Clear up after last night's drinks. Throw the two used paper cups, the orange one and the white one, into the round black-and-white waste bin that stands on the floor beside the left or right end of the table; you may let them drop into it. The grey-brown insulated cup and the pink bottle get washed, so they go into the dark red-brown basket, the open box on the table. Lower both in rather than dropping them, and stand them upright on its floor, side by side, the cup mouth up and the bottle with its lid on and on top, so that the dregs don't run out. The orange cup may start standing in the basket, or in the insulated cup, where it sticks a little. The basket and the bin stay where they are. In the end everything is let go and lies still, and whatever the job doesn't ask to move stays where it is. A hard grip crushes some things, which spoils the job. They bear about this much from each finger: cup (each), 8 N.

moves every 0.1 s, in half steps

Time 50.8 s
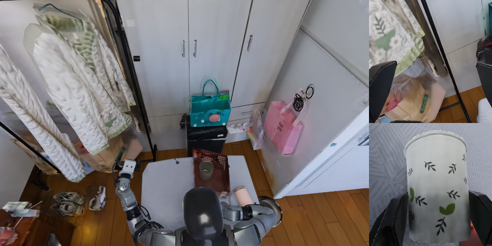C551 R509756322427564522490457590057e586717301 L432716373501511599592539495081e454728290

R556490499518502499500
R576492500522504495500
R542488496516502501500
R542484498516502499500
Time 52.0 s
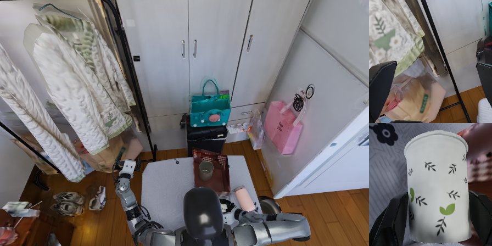C551 R543752322438561549491432573057e599687287 L432716373501511599592539495081e454728290

R562484493514506493500
R585484488515508487500
R555490489510504492500
R554488493510504492500
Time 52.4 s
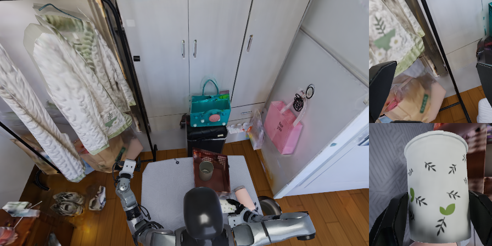C551 R554748322442559556489426567057e597678286 L432716373501511599592539495081e454728290

R566482493512506491500
R584478492515510487500
R560486493508508492500
R560484499508508490500
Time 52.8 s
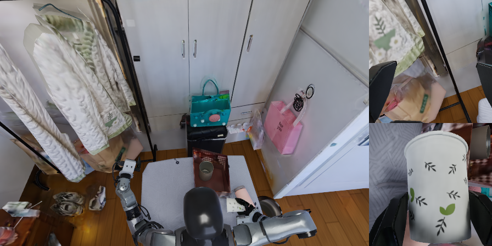C551 R564744322447556564488421560057e595672286 L432716373501511599592539495081e454728290

R570478505511508487500
R586474508515510481500
R564484503509508486500
R566488509507508484500
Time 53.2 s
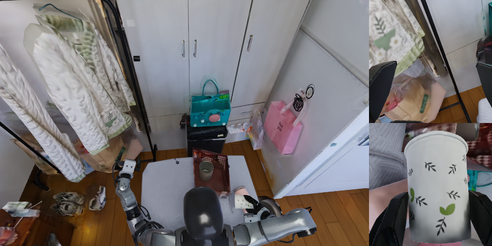C551 R573739325453553570485417553057e593668286 L432716373501511599592539495081e454729290

R573486518509510480500
R589480526513512475500
R567486517509510482500
R571494519505512478500
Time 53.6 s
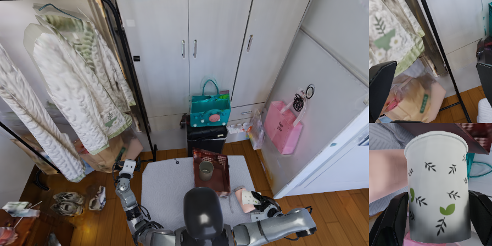C551 R583736329459552575479415548057e592667286 L432716373501511599592539495081e454729290

R581498526503512472500
R587498528506514468500
R589506530502514464500
R593514529498514460500
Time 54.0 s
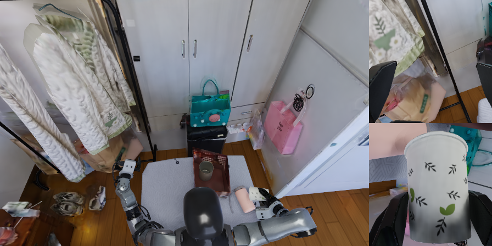C551 R594737333472556578469418548057e593668286 L432716373501511599592539495081e454729290

R579512524498512466500
R581514522496512464500
R587520522494514460500
R575514518496512466500
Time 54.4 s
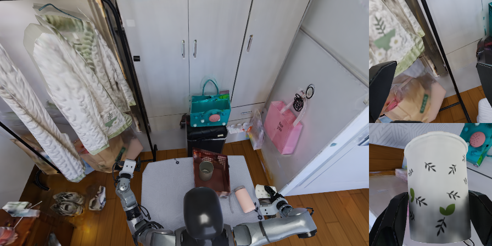C551 R605741337487562577458426553057e594671286 L432716373501511599592539495081e454729290

R577514518494510464500
R585520518490512459500
R571514515492508466500
R577512516492510464500
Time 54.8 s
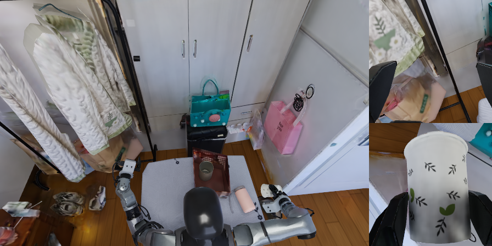C551 R614746340501567574449437558057e596676286 L432716373501511599592539495081e454729290

R585516516490510457500
R571510513492508466500
R578506512492510462500
R586512512488512457500
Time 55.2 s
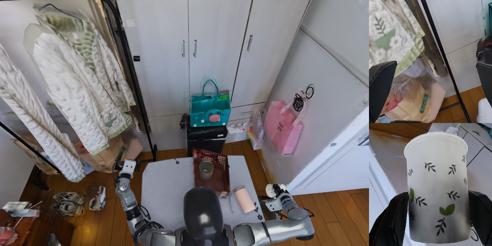C551 R623751342515571569442450564057e598681287 L432716373501511599592539495081e454729290

R595520515486514451500
R599512513486514451500
R580500506492510462500
R572496503492510466500
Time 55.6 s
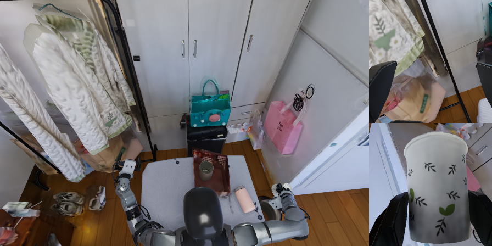C551 R633756345533571563437467570057e599690288 L432716373501511599592539495081e454729290

R566498499492510468500
R564500499490510467500
R558494495491510472500
R552490495493508474500
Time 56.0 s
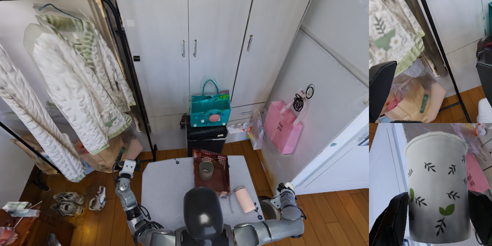C551 R639759347543569558436479574057e598695291 L432716373501511599592539495081e454729290

R548490492495508476500
R546490494495508478500
R544490494495508478500
R544490492495508480500
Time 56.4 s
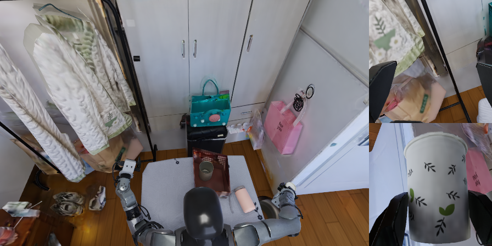C551 R642760347550567555436486575057e598699292 L432716373501511599592539495081e454729290

R543490490495508480500
R538486492497508482500
R532486492499506486500
R528484491499504488500
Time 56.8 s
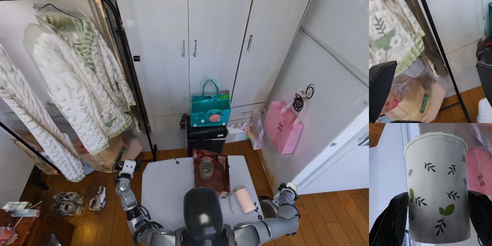C551 R644761347554566553436491576057e597701293 L432716373501511599592539495081e454729290

R526482491500504490500
R524482493500504492500
R524482493500504492500
R520486493500504494500
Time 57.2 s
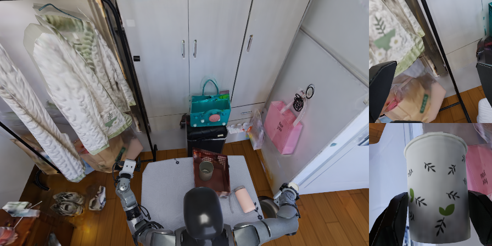C551 R646759347556564552437492577057e597701293 L432716373501511599592539495081e454729290

R510492494
R506496496
R504498498
hold
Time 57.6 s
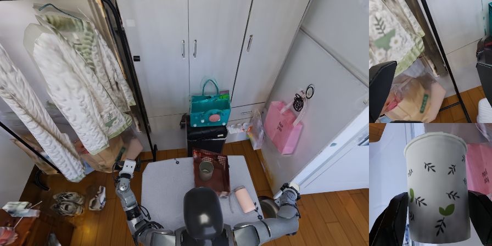C551 R647759347557564552437493578057e597700293 L432716373501511599592539495081e454729290

hold
hold
hold
R500500500500500500526
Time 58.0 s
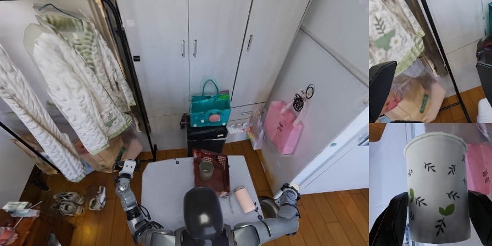C551 R647759347557563552437493578061e597700293 L432716373501511599592539495081e454729290

R500500500500500500526
R500500500500500500516
hold
hold
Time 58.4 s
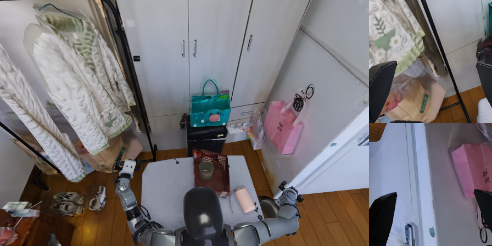C551 R647759347557563552437493578081e597700293 L432716373501511599592539495081e454729290

hold
hold
hold
hold
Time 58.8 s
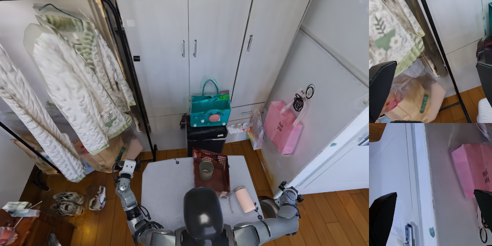C551 R647759347557563552437493578081e597700293 L432716373501511599592539495081e454729290

hold
hold
R488504493506510510500
R477510489513520521500
R461514488519526531500
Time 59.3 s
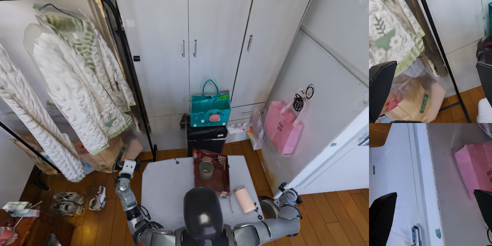C551 R645760344557565550443487581081e598699292 L432716373501511599592539495081e454729290

R454512492520528533500
R452508492520530533500
R450508492520530535500
R450506492520530535500
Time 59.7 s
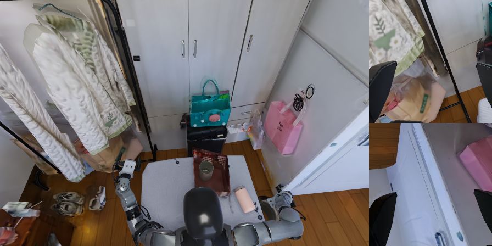C551 R639762341554570546463470588081e599697289 L432716373501511599592539495081e454729290

R450504494518528537500
R452502496518528537500
R452502496518528537500
R452502498516526539500
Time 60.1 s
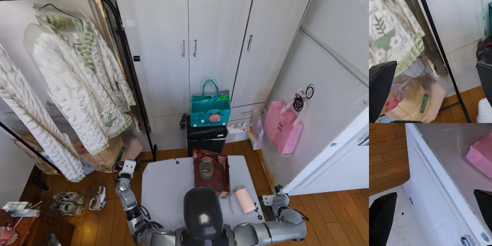C551 R632762338547576544486457589081e599693288 L432716373501511599592539495081e454729290

R452500500516526539500
R454498500516524541500
R454498500516524541500
R456496502516524541500
